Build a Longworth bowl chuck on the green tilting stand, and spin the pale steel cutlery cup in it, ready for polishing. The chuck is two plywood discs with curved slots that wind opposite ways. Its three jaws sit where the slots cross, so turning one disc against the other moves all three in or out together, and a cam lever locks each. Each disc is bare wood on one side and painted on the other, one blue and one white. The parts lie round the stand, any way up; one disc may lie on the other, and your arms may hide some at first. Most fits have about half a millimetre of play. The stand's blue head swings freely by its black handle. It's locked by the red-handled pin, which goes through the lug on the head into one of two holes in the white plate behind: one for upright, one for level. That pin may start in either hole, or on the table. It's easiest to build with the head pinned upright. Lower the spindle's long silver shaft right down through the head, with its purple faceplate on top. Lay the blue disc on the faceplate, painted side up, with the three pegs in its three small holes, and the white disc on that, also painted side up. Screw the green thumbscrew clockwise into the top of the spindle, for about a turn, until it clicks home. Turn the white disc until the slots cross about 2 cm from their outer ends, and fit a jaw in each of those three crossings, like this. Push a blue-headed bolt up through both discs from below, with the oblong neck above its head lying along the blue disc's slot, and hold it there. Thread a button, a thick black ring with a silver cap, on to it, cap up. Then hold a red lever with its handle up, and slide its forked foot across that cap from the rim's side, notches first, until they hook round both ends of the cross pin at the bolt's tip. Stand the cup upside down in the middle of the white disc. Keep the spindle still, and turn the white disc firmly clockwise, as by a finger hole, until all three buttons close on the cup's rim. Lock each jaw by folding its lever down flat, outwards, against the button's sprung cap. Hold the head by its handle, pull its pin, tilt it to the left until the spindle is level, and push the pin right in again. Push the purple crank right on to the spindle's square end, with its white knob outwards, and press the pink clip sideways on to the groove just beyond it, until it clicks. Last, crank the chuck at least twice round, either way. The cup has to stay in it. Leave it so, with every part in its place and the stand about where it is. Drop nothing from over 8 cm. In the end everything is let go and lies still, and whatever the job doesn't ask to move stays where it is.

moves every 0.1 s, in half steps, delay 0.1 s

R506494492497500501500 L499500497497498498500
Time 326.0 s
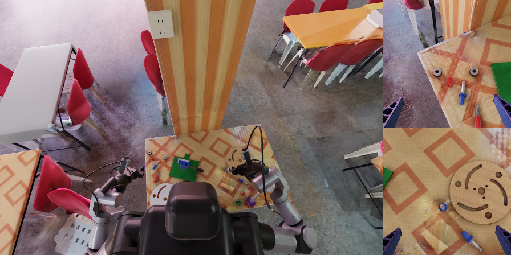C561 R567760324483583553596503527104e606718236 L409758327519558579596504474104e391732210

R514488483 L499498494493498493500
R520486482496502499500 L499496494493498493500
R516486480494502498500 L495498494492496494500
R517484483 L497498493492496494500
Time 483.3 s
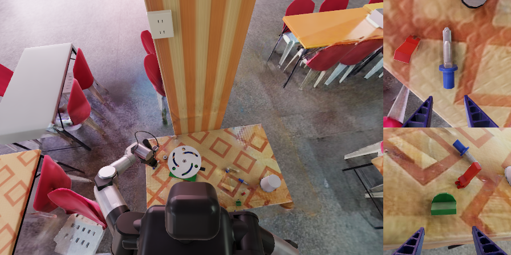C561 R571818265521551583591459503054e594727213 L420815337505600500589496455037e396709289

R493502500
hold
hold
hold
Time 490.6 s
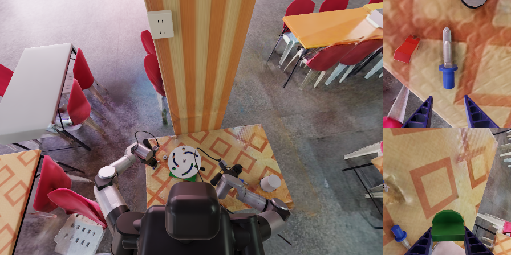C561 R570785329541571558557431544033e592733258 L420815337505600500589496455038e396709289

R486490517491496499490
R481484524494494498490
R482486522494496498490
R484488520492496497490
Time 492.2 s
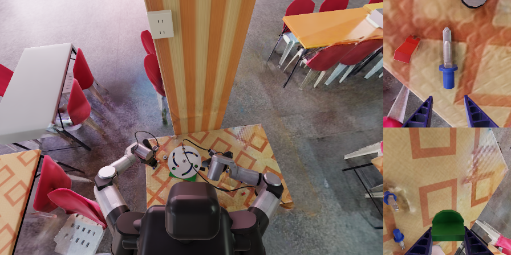C561 R555776341535582546547442567034e584717286 L420815337505600500589496455038e396709289

R485488511494494498490
R475486515494492498490
R476488513491492499490
R476488513493492500490e487458530
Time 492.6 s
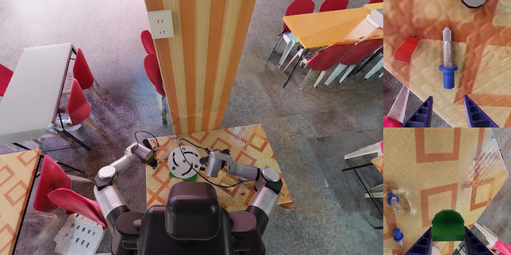C561 R550774343533584543542446573034e582712291 L420815337505600500589496455038e396709289

R478486514493494500490e488450531
R484486516494494498490
R479488512496492499490
R475488507493492500490
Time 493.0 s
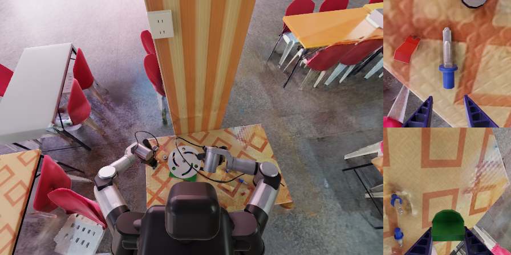C561 R546772345531586541538450577034e579705296 L420815337505600500589496455038e396709289

R474488509493492500490e484456523
R475486512494492501490e486448524
R481484514494492498490
R479488510493492500490
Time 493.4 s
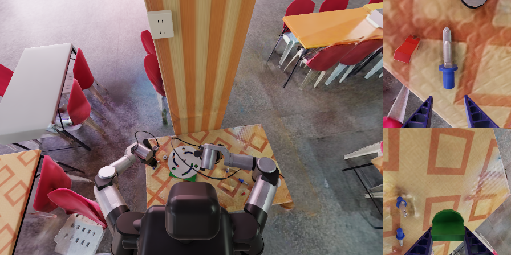C561 R540769347528589537533455583034e575699299 L420815337505600500589496455038e396709289

R480490508494492501490
R478488507494492501490e485462514
R475488505494492501490e481456516
R479486510496492499490
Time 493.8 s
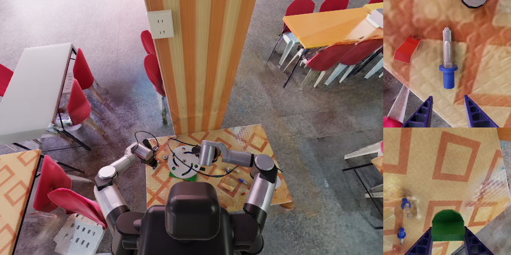C561 R535767348525590535529459587034e572695302 L420815337505600500589496455038e396709289

R477490506493492500490
R474488506493492500490
R474486506494490501490e482468509
R482490505496494502490e488466506
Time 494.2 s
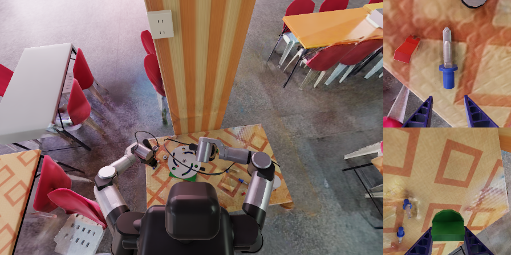C561 R529765348522592531523464591034e569691303 L420815337505600500589496455038e396709289

R487490505496494499490
R482490502494492501490
R473488501494490501490
R472488502494490501490
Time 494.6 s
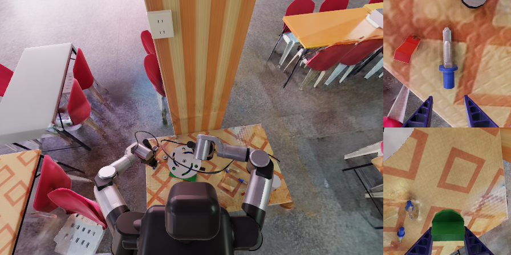C561 R526763349520594529517468593034e566687305 L420815337505600500589496455038e396709289

R472488502493490503490e481474506
R474488502493490503490e481472506
R487490505498494499490
R484494499497494501490
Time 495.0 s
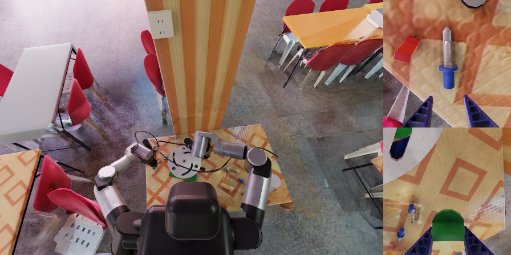C561 R520761349517595526511472595034e562684306 L420815337505600500589496455038e396709289

R478492497494490501490
R472490498494490501490
R472488498494490501490
R475488497493490503490e482480502
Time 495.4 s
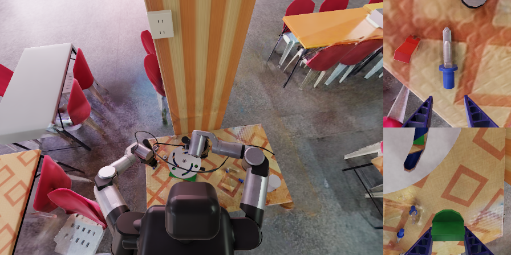C561 R515760348514596523504476597034e559683306 L420815337505600500589496455038e396709289

R474488499493490503490e482480502
R477488498496490499490
R475492495494490501490
R475490495493488503490
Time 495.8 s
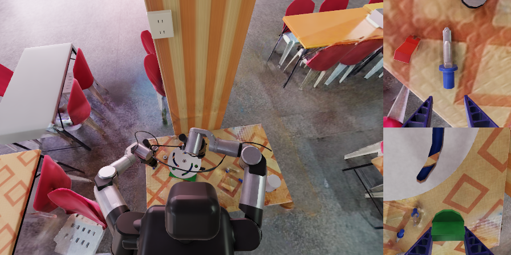C561 R510758347512597519497481598034e556680307 L420815337505600500589496455038e396709289

R475490495496490502490
R473490493496490502490
R476490493494490501490
R477490494494490501490
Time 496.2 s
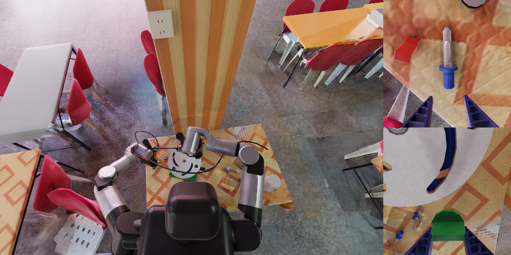C561 R505756345509598516489485598034e553680307 L420815337505600500589496455038e396709289

R474492492495488504490
R472492491495488504490e486484500
R472490491494488501490e481482499
R476490493496488499490
